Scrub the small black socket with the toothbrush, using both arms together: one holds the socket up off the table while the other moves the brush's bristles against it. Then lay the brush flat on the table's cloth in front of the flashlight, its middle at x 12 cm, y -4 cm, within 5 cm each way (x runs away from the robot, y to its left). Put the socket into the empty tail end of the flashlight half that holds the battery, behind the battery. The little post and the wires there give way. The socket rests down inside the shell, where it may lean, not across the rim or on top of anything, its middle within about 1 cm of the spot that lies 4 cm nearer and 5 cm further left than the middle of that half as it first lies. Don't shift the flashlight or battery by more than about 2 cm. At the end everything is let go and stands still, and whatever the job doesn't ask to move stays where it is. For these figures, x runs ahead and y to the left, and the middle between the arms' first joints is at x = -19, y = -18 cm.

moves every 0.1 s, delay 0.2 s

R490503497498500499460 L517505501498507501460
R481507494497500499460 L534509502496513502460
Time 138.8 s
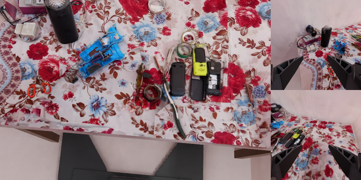C572 R602672302477561576596501529080e603603181 L393666323534559573590502457080e411656215

R469511490495499499462 L549514502494519504460e477488494
R464514487493499498481 L555516502493522505476e469484496
R458513487493498498492 L557519500492523506488
R458514487494498498500 L557517501493523506500
R458514487493498499500 L557515502495523506500e472485520
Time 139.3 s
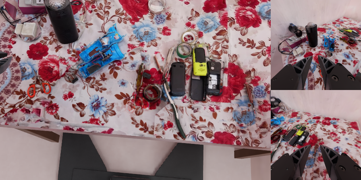C572 R589677298479568570596500528028e603602181 L416673323551567554572501431024e403652217

R458514486493499499500 L556515503496523507500e470482526
R457513487493499498500 L555517502495523508500
R456513487493498498500 L555515503496523508500
R456512488494497499500 L556513505497522508500
R457513487494498499500 L556512506498522508500e495486553
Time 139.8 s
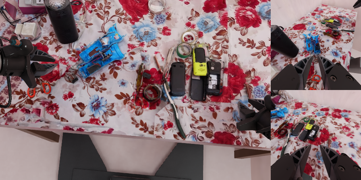C572 R569684293482577561596500529028e606602188 L446681322558578525539500408024e394646231

R458514487493498498500 L557512506499523508500e500485556
R457514487493497498500 L552513506500523509500
R458514487493497498500 L555511507500523508500
R459516485493497497500 L559511507500522508500
R464519486493496496500 L559513507501522507500e536488553
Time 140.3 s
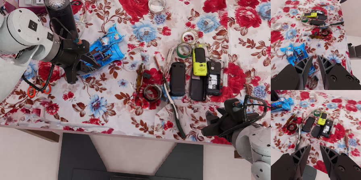C572 R547692288484584551596501528028e610598216 L476690323549587498496500400024e402641258

R465522484492495496500 L559515506502523507500e540484551
R472520490494497497500 L548519507503521508500
R477517493496498498500 L544521506503519507500
R484514495497499499500 L533519503501514505500
R487511496497499499500 L525515502501511504500e526487520
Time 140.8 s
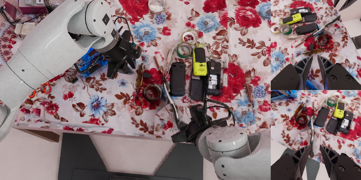C572 R533701283486590542595500532028e605593251 L501701324535592485461501408024e419638276

R493506499 L512508501501505502500e511489513
R497502500 L502502503
L499500502
hold
hold
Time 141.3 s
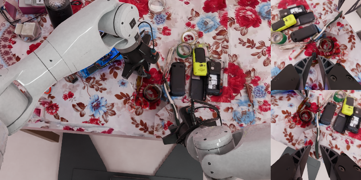C572 R531703282486591540595500532028e601596258 L506703324532593484454500411024e427635281

R501510501 L500509501500498500500
R501518502 L500517502500496500500
R500518501 L500518499499497501500
R500514501 L501515499
R500510501 L502511500e500496503
R500508501 L501509499e498495504
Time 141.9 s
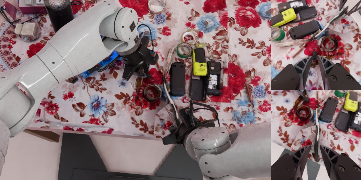C572 R531710282487591540595500532028e600598259 L506710325533593485458500409024e428636280

R499504501 L498504501
L498501501
hold
hold
hold
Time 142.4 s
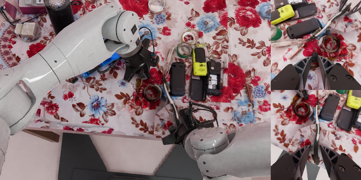C572 R531711283487591540595500532028e599600260 L506711325532593485458500409024e429635281

hold
R500500500500499500472 L500500500500500500476
R500500500500499500472 L500500500500500500476
R501500500500500500485 L500500500500500500486
R501500500500500500486 L500500500500500500486
R501500500500500500486 L500500500500500500486
hold
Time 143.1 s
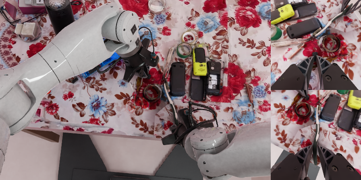C572 R531711282486591540595500533014e600598259 L506711325532593485458500409014e428635282

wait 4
R500490500 L500489500
R500480500 L500479500
R496472501500491501490 L492469498500508499490
R493470502500482501490 L484465495501517499490
R489474508501475500490 L470473492501524500490e478475510
R485480511501471500490 L463483488501528501490e476475508
R483486514501469500490 L455491488501528502490
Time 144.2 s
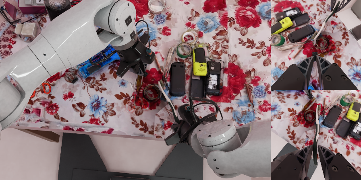C572 R529700283477591535584500554014e602590256 L501698321530593478438501421014e422630283

R483490516501469500490 L457492487501528501490
R482493517501469499490 L457493485500528501490
R481494517501469499490 L458492485500529501490e478475502
R479494518501468500490 L459493486500528501490e479469504
R479494517501468500490 L460492489501526501490
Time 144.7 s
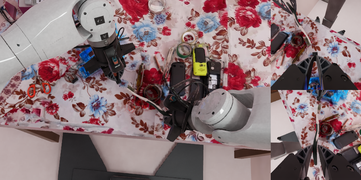C572 R519695289462591516541501591014e596580262 L479695314514593466407501464014e412621285

R478495518502470499490 L467493492501521501490
R475495517502471500490 L473494492501517501490
R468497516501483500490 L483497495501510501490
R463499515500495500490 L491498498500504501490
R465500509 L497499500e500483505
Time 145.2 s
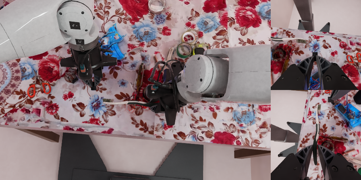C572 R508693298459591498495500600014e583576274 L465692309501593465400501498014e405610286

R473500506 Le501480506
R485500502 L498499504
R493500500 L499499502
R498500499
R498500499
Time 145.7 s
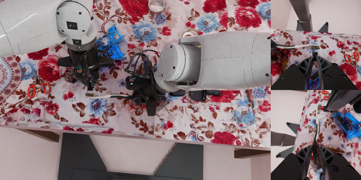C572 R498693301458591498494500600014e575578279 L464692310500593464400500499014e404605287

R498500499
R498500499
R498500499
hold
hold
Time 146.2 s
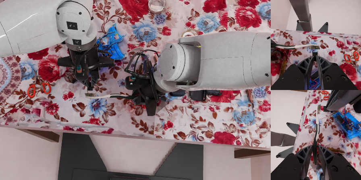C572 R498693301458591497494500600014e575578279 L464692309500593464400500499014e404605287

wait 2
R504500506500499500490
R508500512500497500490
R504501512
R498501509
R490500503
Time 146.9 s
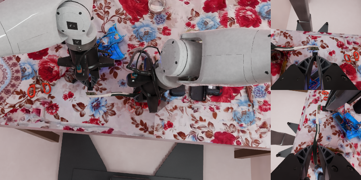C572 R499693304458591496491500600014e574578280 L464692309500593464400500499014e404605287

R487500502
R496500502
R509500502
R516500502500501499490
R517500501
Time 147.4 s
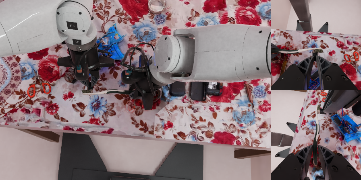C572 R497693305458591496491500600014e573579281 L464692309500593464400500499014e404605287

R505500501501501500490
R494500500
R486499500
R484499499
R496500500500501500490
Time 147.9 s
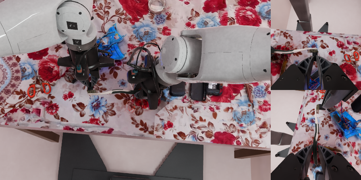C572 R497693305458591497492500600014e575579280 L464692309500593464400500499014e404605287

R509500500
R516501501
R517500501
R505499500500501500490
R493499500
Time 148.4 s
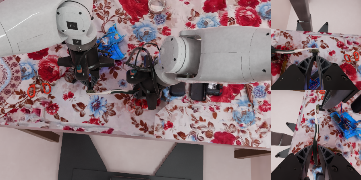C572 R500693305458591497494500600014e574579280 L464692309500593464400500499014e404605287

R485500500
R484500500501501500490
R497500500
R509499500
R516500500
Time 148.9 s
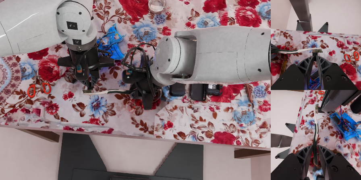C572 R496693305458591498495500600014e574580280 L464692309500593464400500499014e404605287

R517500501
R504500500500501500490
R492500500
R485499499
R485499500
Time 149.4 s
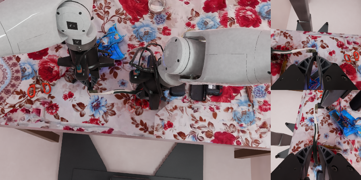C572 R499693305458591499496500600014e576579279 L464692309500593464400500499014e404605287

R497500500500501500490
R509500501
R516501500
R517500501
R505500500
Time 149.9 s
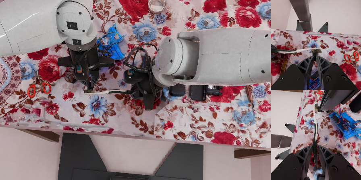C572 R498693305458591499497500600014e575580280 L464692309500593464400500499014e404605287

R493499500500501499490
R485499500
R484500500
R497501500
R509500500500501500490
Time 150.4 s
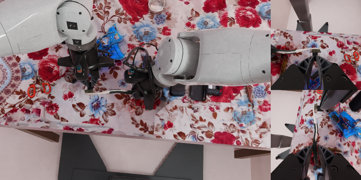C572 R496693305458591499498500600014e576580279 L464692309500593464400500499014e404605287

R516500501
R517499501
R505500501
R493500500501501500490
R491499500
